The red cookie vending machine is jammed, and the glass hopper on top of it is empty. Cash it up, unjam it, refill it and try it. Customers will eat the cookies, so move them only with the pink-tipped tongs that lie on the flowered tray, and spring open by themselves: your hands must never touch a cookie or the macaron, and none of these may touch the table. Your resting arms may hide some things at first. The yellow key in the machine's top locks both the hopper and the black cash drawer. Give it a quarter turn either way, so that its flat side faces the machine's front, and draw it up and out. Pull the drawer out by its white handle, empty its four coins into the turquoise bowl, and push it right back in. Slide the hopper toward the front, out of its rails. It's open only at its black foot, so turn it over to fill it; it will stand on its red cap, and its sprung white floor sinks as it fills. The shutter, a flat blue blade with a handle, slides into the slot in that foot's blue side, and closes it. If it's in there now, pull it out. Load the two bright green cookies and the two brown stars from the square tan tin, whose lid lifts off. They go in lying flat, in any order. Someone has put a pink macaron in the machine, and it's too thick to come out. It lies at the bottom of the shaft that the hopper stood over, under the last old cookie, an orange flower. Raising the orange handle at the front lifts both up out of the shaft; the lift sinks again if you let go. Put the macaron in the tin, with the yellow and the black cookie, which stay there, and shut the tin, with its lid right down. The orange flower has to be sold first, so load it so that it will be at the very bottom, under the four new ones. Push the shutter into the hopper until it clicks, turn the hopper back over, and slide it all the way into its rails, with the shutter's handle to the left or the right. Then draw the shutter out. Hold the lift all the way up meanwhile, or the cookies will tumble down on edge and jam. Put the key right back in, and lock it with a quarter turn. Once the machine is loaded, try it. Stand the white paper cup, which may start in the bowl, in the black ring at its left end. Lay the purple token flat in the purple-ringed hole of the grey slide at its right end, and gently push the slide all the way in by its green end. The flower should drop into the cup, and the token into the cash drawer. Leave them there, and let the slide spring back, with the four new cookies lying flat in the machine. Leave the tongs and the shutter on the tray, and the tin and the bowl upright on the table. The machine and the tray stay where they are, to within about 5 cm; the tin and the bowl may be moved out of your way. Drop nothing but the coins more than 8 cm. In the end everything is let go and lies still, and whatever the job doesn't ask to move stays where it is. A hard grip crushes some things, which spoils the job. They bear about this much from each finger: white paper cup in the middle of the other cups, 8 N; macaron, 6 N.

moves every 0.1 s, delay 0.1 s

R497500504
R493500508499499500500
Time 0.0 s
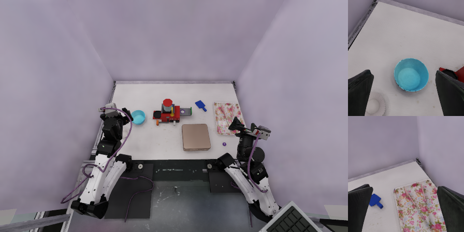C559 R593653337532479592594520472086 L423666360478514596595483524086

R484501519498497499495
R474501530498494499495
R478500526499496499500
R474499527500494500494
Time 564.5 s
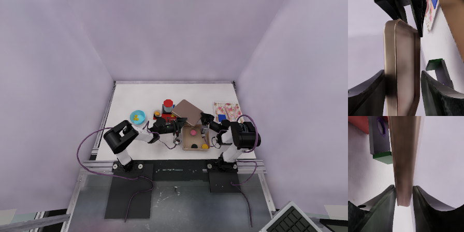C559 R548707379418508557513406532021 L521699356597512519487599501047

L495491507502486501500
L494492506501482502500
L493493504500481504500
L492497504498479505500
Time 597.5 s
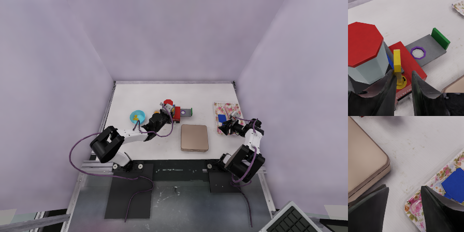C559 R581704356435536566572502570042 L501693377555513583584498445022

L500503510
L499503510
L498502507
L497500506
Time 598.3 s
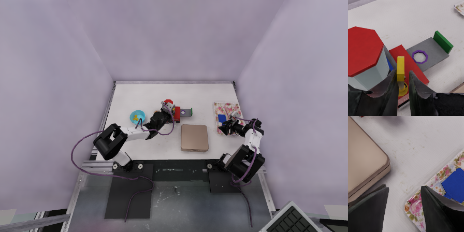C559 R581704356435536566572502570042 L502694380554513583584498445015

L498500502
L498501502
L498502501500500502494
L498502500500500502494
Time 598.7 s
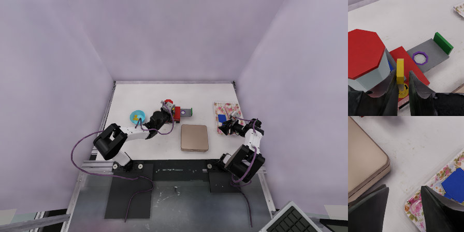C559 R581704356435536566572502570042 L501693380555512583583498445013

L499502500
L500502499
L500502499
L500502499
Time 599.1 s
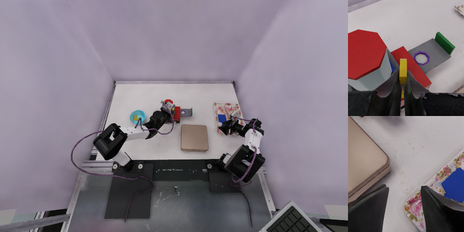C559 R581704356435536566572502570042 L501693380555512583584499445008

L500502499499500500492
L500502499499500500492
L500502499499500500493
L500502499499500500493
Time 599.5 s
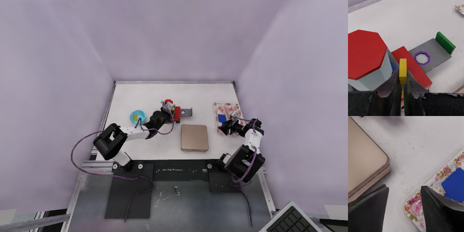C559 R581704356435536566572502570042 L501693381554512583584500445008

L500502499499500500493
L500502499
L500502499
L500502499
hold
hold
hold
hold
L499502499
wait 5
L498502501499496500494
L496502501499492500493
L497502501500485500493
L499501500500480501493
L500501500500474501493
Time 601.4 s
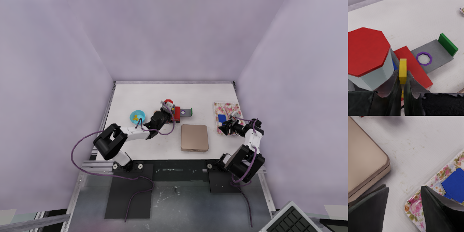C559 R581704356435536566572502570042 L500693381546513588589499454008

L498501501500471501494
L494502501500469500493
L491502501500469499494
L492502500501473499494
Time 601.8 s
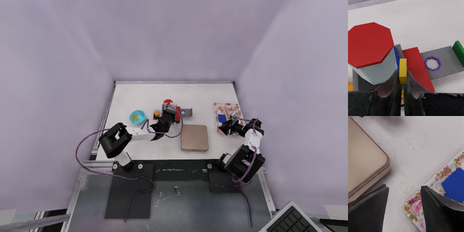C559 R581704356435536566572502570042 L501693381521513597598501479008

L493502500501477500493
L495502499501483500494
L498501499501488500493
L499501499501493500494
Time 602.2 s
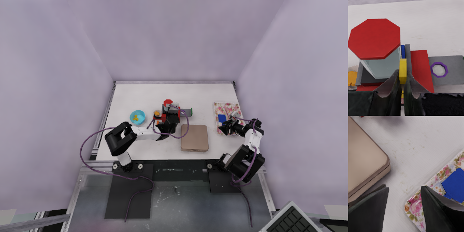C559 R581704356435536566572502570042 L500693382504513599600500496008

L500501500500496501494
hold
hold
hold
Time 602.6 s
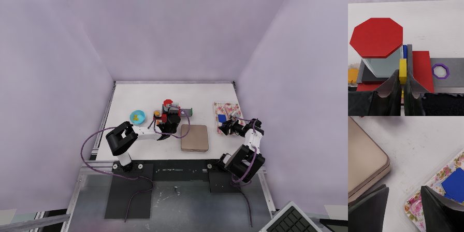C559 R581704356435536566572502570042 L500693382502513599600499498008

hold
hold
hold
hold
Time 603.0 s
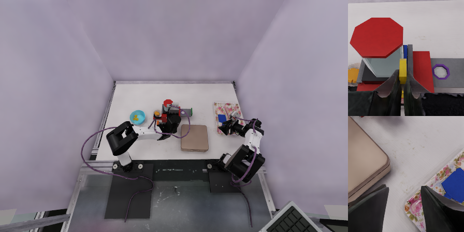C559 R581704356435536566572502570042 L500693382501513599600500499008

hold
hold
hold
L501501499500501500514
L501501499500501500507
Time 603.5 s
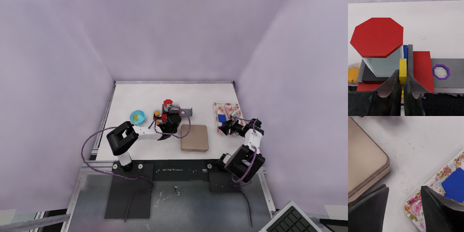C559 R581704356435536566572502570042 L500693382500513599600500500008

L501501499500501500505
hold
L500498500
L500498500
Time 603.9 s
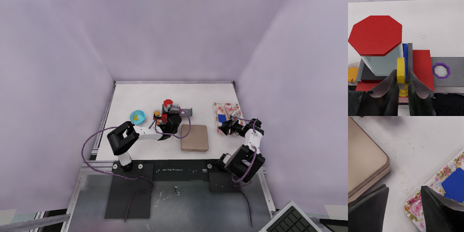C559 R581704356435536566572502570042 L500694382501513599600501499014

L500498500
L499498500
L499498500501500499513
L499498500501499499513
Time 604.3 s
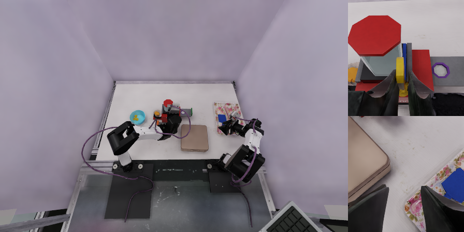C559 R581704356435536566572502570042 L501694382501513599600501499016

L499498500501499499510
L498498500
L498499500
hold
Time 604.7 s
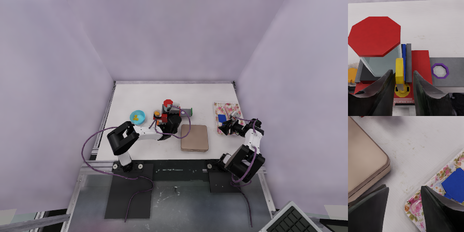C559 R581704356435536566572502570042 L501694382501513599600500499026

L497496493
L495492487501498499500
L494488475
L492483467501497499500
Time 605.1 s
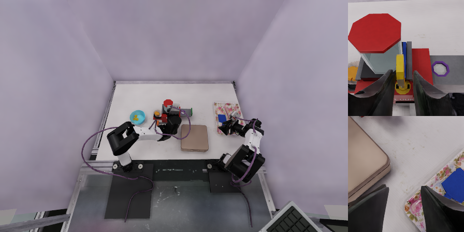C559 R581704356435536566572502570042 L501693379502512599600501498026

L490480463500497500508
L489483466499497501508
L487489471498496502506
L487497481497496503500
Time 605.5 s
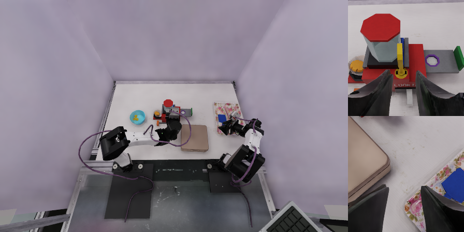C559 R581704356435536566572502570042 L501685368503510599600498497034

L488497480497496503507
L489493477498497503507
L492491478499498502507
L495489483
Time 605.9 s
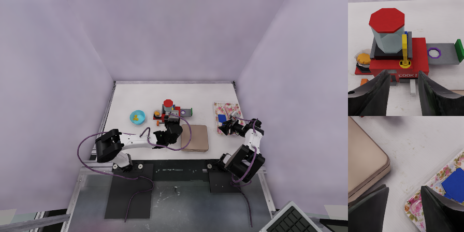C559 R581704356435536566572502570042 L499684361503511599600500497040

L495493491499498500500
L495497496
L497495498
L498493499
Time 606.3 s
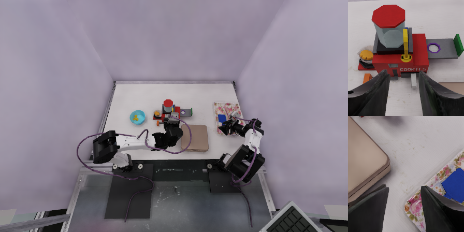C559 R581704356435536566572502570042 L499684359502512599600502497041

L498492500
L499492500
L499491500
L499492500
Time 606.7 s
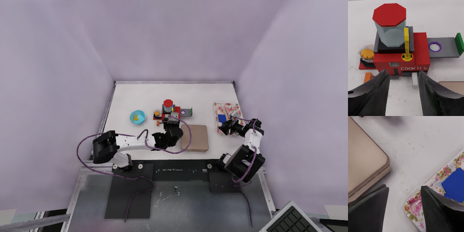C559 R581704356435536566572502570042 L498684359502513599600502498041

L500493500
L500497500
hold
hold
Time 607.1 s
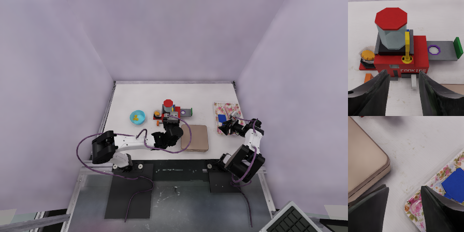C559 R581704356435536566572502570042 L498682359501512599600500499041

hold
hold
hold
hold
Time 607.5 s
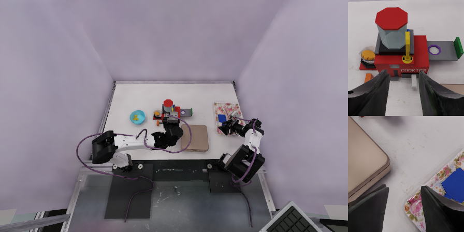C559 R581704356435536566572502570042 L498682359501512599600500499041

hold
hold
hold
hold
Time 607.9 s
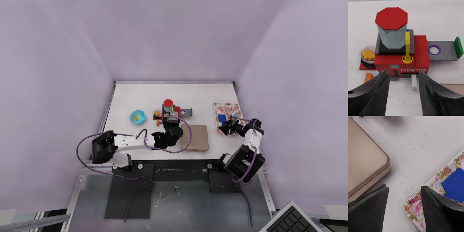C559 R581704356435536566572502570042 L498682359501512599600500499041

hold
hold
hold
hold
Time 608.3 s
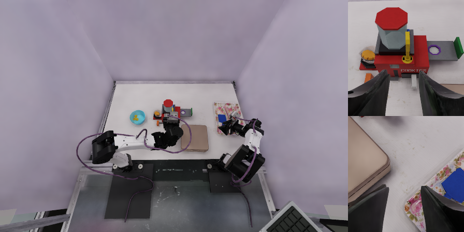C559 R581704356435536566572502570042 L498682359501512599600500499041

done
